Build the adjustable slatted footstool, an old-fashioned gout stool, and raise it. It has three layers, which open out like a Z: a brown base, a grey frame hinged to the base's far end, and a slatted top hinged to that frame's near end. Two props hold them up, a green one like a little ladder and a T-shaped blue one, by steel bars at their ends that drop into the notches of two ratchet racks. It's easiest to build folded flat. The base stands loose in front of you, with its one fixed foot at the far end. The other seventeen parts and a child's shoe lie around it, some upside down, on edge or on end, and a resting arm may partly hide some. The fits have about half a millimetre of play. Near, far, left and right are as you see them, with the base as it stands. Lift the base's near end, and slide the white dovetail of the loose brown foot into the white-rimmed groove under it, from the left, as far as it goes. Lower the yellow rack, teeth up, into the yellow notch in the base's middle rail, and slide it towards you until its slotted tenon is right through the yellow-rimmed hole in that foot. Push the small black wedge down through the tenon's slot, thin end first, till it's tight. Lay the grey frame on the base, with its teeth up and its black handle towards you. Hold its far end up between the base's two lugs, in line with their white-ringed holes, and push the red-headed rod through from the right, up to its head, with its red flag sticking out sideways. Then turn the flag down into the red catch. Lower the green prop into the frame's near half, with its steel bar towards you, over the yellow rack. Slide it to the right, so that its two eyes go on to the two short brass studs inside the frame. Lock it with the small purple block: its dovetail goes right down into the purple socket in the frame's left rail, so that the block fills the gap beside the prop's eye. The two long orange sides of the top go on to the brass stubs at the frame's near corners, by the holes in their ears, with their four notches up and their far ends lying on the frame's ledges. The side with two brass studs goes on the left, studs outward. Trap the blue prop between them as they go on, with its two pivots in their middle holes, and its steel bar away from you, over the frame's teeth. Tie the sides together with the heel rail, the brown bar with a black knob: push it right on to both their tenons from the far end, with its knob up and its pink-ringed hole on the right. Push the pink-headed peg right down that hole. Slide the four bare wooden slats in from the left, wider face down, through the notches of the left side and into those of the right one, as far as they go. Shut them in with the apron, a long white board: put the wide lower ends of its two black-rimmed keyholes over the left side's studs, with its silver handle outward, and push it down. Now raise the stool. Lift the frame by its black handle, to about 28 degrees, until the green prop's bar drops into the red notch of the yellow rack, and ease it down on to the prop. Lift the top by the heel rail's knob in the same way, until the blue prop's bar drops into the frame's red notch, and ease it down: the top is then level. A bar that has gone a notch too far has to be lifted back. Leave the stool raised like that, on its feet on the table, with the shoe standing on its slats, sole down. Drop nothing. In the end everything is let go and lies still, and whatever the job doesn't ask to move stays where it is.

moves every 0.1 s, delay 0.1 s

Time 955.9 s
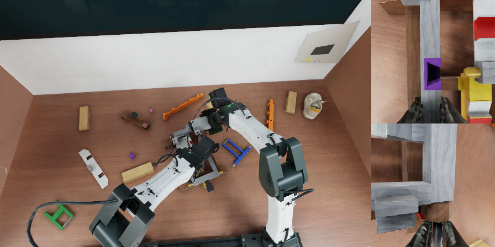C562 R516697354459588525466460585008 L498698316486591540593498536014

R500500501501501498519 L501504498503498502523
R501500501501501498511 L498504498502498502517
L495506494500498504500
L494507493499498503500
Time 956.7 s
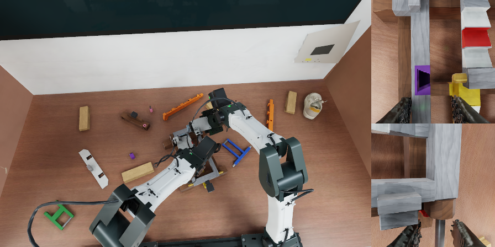C562 R517697354461589525466460585026 L500697318487589545593495537036

L494508493497499503500
L495506495498499502500
L497505497
L498504498
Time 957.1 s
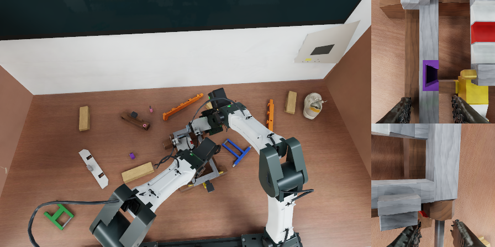C562 R517697354461589526465460585026 L498698316485589543592497538036

L500502499
hold
R509501504498501496500 L501494498500501500500
R517502508496502493500 L501488496501501499500
R521501513496503492500 L502483497502502498500
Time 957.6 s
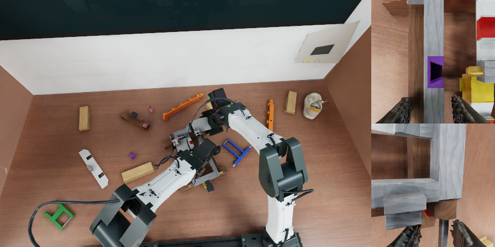C562 R518696352464590523465464587026 L498698315484589542593499538036

R517504516498502494500 L503481499503501497500
R519515514496502493500 L503480500504501497500
R520521511495502493500 L503481499503501497500
R518520511495502493500 L503482499503501497500
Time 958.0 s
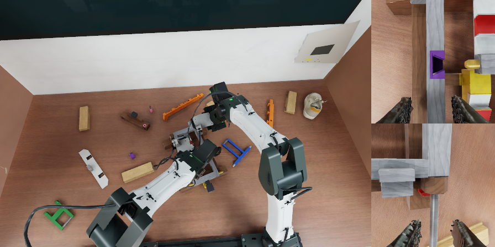C562 R521693355469592523464466587026 L498695314485589543593498537036

R517518511495501494500 L503481500504501496500
R516517511496501494500 L504482501504501496500
R517517511496501494500 L503483500503501497500
R517518510496502494500 L503484499502501497500
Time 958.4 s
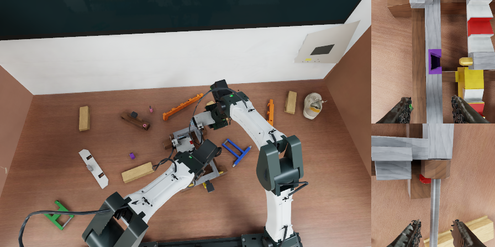C562 R524694357473594521463470588026 L499693314486589544593496536036

R514517509496501495500 L503485500502501497500
R512517507496501497500 L504486502503501497500
R509517506497501498500 L504487503503501497500
R509517506497501498500 L504488503503501497500
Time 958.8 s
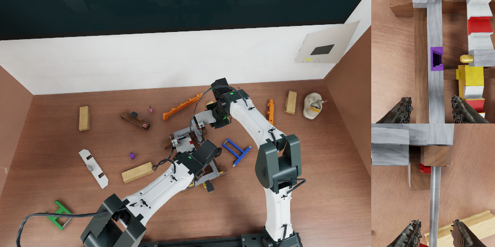C562 R526694358476595520463472589026 L498692313486589544593497536036

R508517505497501498500 L503488503503500497500
R508517505497501498500 L503488503503500497500
R507515503497501498500 L503490502502500498500
R504509502 L503493502
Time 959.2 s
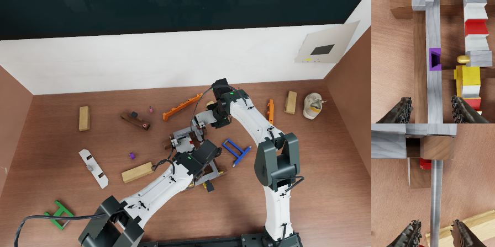C562 R527697359477596518464474590026 L499690313488588545593495536036

R501502501 L503496502
L502496503
L502497502
hold
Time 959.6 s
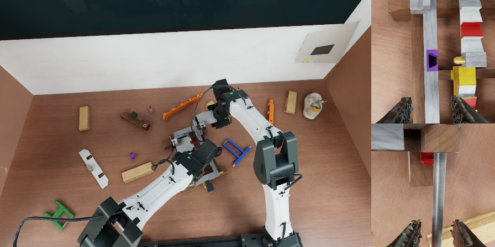C562 R528698359478596518464475590026 L499689314488588546593494535036

hold
hold
hold
R500500500500500500474
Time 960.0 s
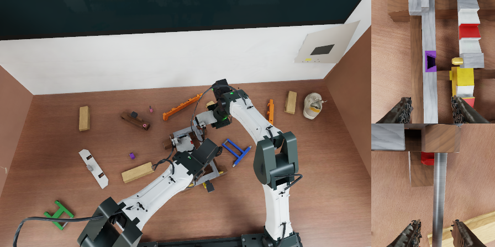C562 R528698359478596518464475590026 L499689314488588546593494535036

R500500500500500500474
R500500500500500500493
R500500500500499500494
R500500500500499500494
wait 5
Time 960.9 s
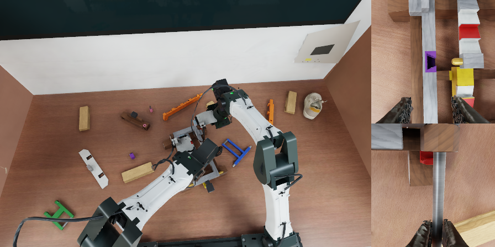C562 R528698359478596518463474589007 L499689314488588546593494536036

hold
R493499497499499503506
R486497494498497505500
R480496491498496506500
R474494490498495508500
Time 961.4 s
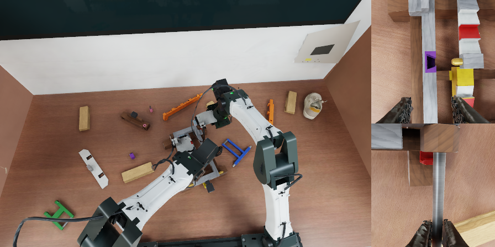C562 R527698359477596518463474589008 L499689314488588546593494536036

R470492488497494510500
R464491485497493512500
R458491483497493511500
R457491483497493510500
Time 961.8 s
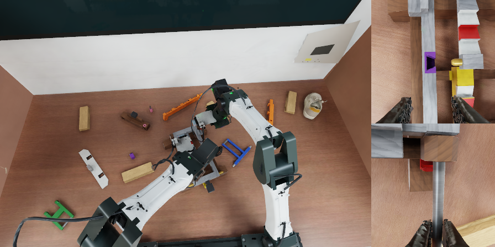C562 R525698358475595517462474589008 L499689314488588546593494536036

R459491483497494510500
R460492484498495508500
R459493483499496507500
R464495485499497505500
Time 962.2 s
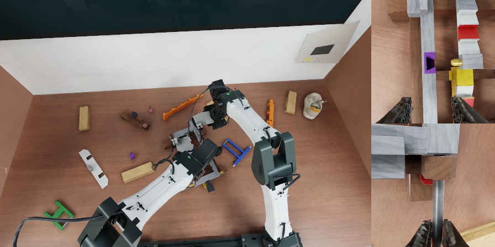C562 R522698357475595517462475589008 L499689314488588546593494536036

R473497487499499504500
R481498490499500502500
R486500492500501500500
R488501493500502499500
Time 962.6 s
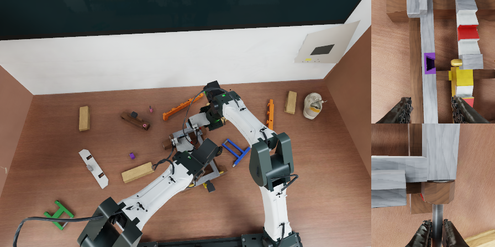C562 R519698356476596517462475589008 L499689314488588546593494536036

R489501493
R489501493
R489501493
R489501493
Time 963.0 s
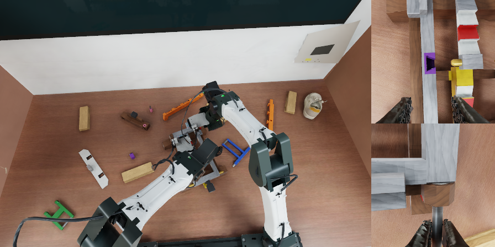C562 R519698356477596517462475589008 L499689314488588546593494536036

R489501493
R489501493
R490501493
R489501493
R489500493
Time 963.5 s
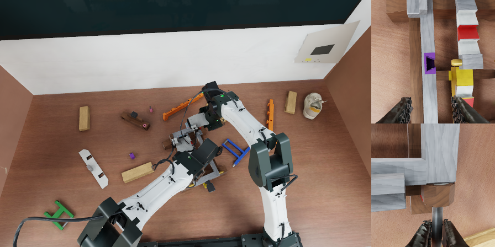C562 R519698356478596517462475589008 L499689314488588546593494536036

R492501495500500501535
R495501496500500501535
R500501497499500500518
R506502499
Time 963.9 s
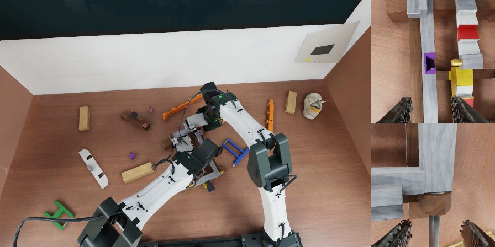C562 R518698356477596518461474589042 L499689314488588546593494536036

R507501500499501499500
R505502499
R504501499
R504501500
R504501500
R504501500
R504501500
R504501500
R503501500
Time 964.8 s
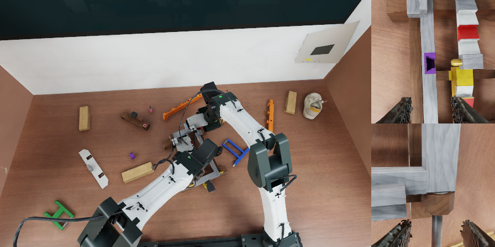C562 R518698356478596517462475589042 L499689314488588546593494536036

R502501500
hold
hold
R510494501497500503500
R518489503494499506500
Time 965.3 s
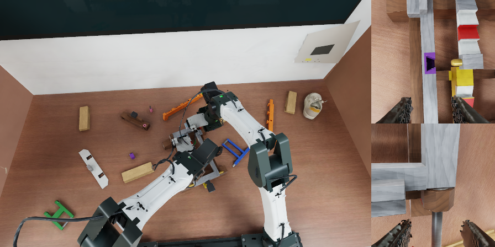C562 R519698355479596516462476589042 L499689314488588546593494536036

R514487507496498507500
R509490512498497511500
R504495508496495512500
R502498506494494512500
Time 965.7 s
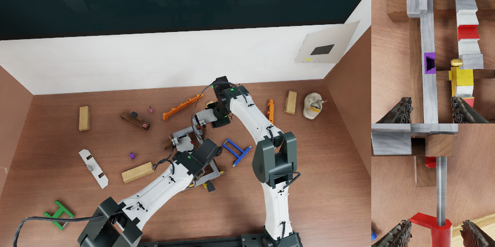C562 R528695357474596511464480591042 L499689314488588546593494536036

R500498506496495510500
R496500506498495510500
R493501505499496509500
R494502505498496509500
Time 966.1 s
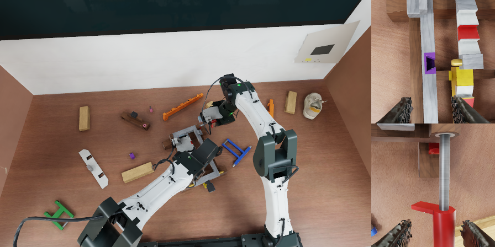C562 R530696359468595505463482591042 L499689314488588546593494536036

R496503505498497508500
R496504505498497508500
R496503505498497508500
R494501504499498508500
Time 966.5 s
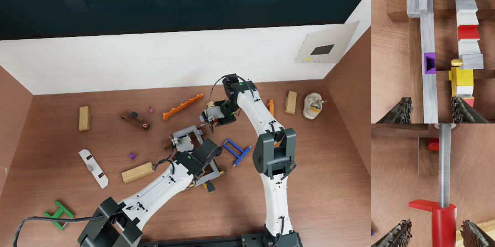C562 R532698360465593501462485591042 L499689314488588546593494536036

R493499504500498506500
R492497502500498505500
R492497502501498505500
R492498502500499505500
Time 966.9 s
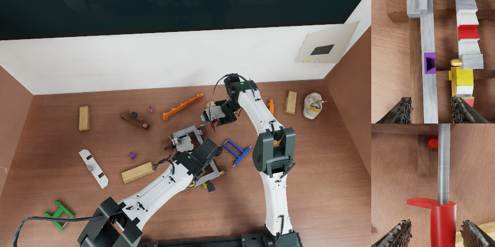C562 R532699360463593501462484591042 L499689314488588546593494536036

R493499501500499504500
R494499501500499503500
R496499501
R497499501
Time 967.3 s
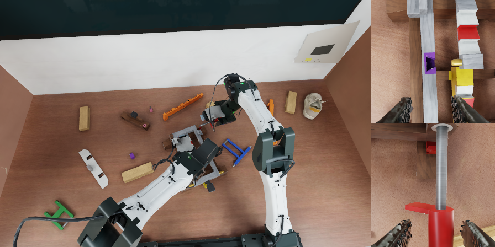C562 R531698360460592500462483591042 L499689314488588546593494536036

R498499501
hold
hold
hold
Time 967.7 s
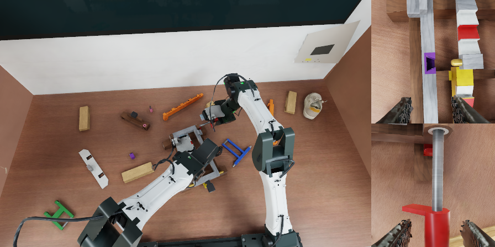C562 R530698361459591500462483591042 L499689314488588546593494536036

hold
R500500500500500500460
R500500500500500500460
R500500500500500500482
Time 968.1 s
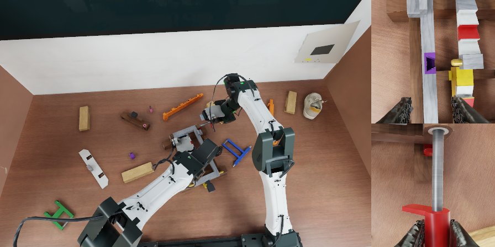C562 R530698361459591500462483591019 L499689314488588546593494536036

R500500500500500500482
R500500500500500500482
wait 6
R493498497499499502505
R487496494498498504500
R482494492498497505500
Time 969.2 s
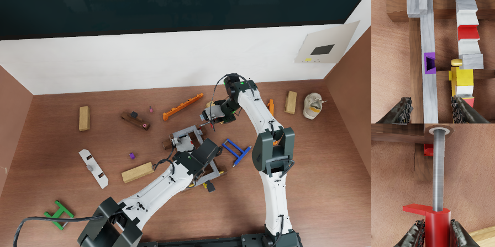C562 R530698361459591500461483591019 L499689314488588546593494536036

R476493490498497507500
R470493488498497506500
R468493486498497506500
R473494487498498505500
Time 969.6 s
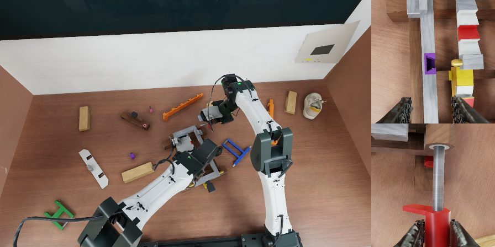C562 R526698359458591498460483590019 L499689314488588546593494536036

R474494486498499505500
R472494485499499504500
R469495484499499504500
R470495485498499503500
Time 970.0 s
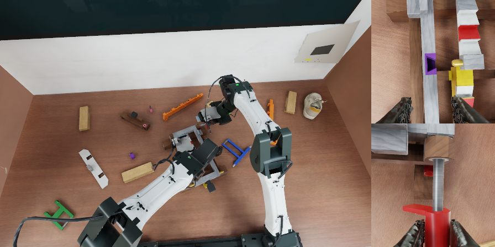C562 R524698358458591499461483590019 L499689314488588546593494536036

R472495485498499503500
R473496486498499503500
R474497486499499502500
R473497486
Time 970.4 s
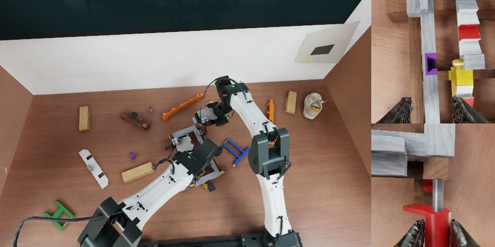C562 R522699357458591499461483590019 L499689314488588546593494536036

R473498486499500502500
R475498486
R475498486498499503500
R475498486497499503500
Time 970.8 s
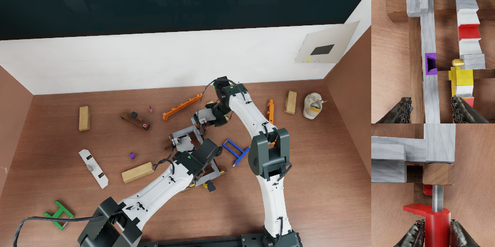C562 R521699357460592500461483590019 L499689314488588546593494536036

R475497486497499503500
R475497487497499503500
R475497487497499504500
R475497487497499504500
R475497487497499504500
R481497489498499503500
R485497491498499503500
R488497492498499503500
R488497492498499503500
R491496494499499502500
R494496495
R496496496
R499496498500500502500
R501496499
R501496498
R500496497
R499496497
R499496497
R499496497
R499496497
R499496497
R499496497
R499496497
R499496497
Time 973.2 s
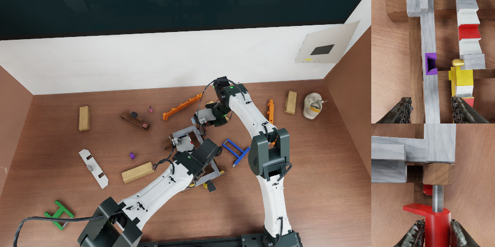C562 R521699357459591500461482590019 L499689314488588546593494536036

R499496497
R499496498
R499496499
R498496499
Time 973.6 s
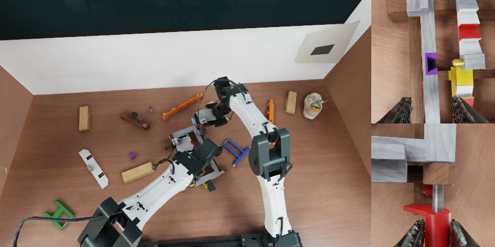C562 R521699357459591501461482590019 L499689314488588546593494536036

R498496499
R499496499
R500496500
R500497500
R499497500
R499497500
R500497500
R500497500
R500497500
R499497500
R499498500
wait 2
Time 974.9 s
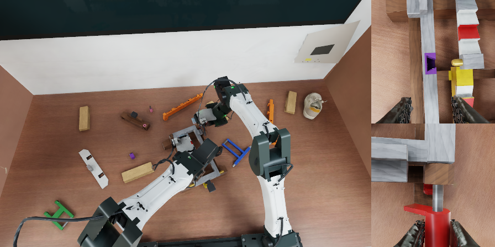C562 R521698357459591501461482590019 L499689314488588546593494536036

hold
R495498498
R490497496499499502500
R491497497
R487496495499499503500
R484495494499498503500
R482495493498498504500
R482495493498498504500
R479495492499498504500
R476496491499499503500
R474496490499499503500
R475496491499499503500
R479497493
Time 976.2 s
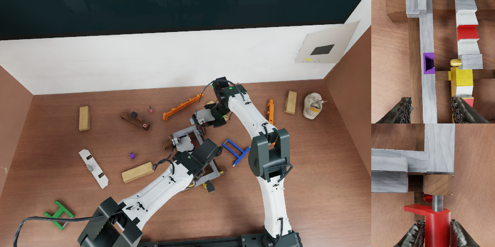C562 R519698356458591500462483591019 L499689314488588546593494536036

R480496494500498502500
R481496494500498502500
R486496496
R487496497
